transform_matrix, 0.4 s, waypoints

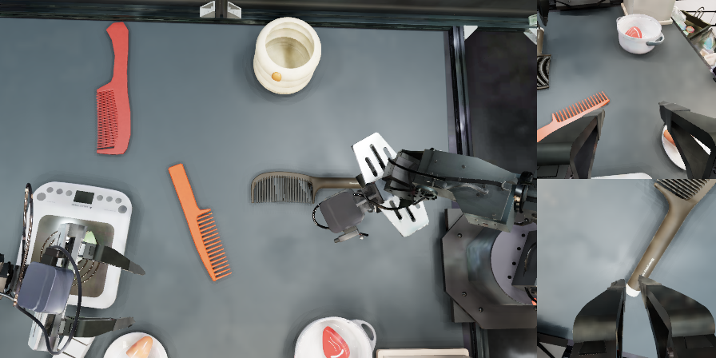R 117 -242 49, 3 6 -100, 87 49 6, 11. L -37 113 144, -17 -90 -39, -98 16 6, 54. Camera 4 -2 854, 16 -9 -98, -1 -100 9
right matrix: -0.491 0.871 0.033 0.117 0.871 0.488 0.059 -0.242 0.035 0.058 -0.998 0.049; gripper: 0.011
left matrix: -0.013 -0.985 -0.172 -0.037 -0.397 0.163 -0.903 0.113 0.918 0.057 -0.394 0.144; gripper: 0.054

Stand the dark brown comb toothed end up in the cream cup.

right matrix: -0.011 0.999 0.044 0.130 0.981 0.019 -0.191 -0.203 -0.191 0.041 -0.981 0.093; gripper: 0.039
left matrix: -0.013 -0.985 -0.173 -0.037 -0.397 0.164 -0.903 0.113 0.918 0.057 -0.393 0.144
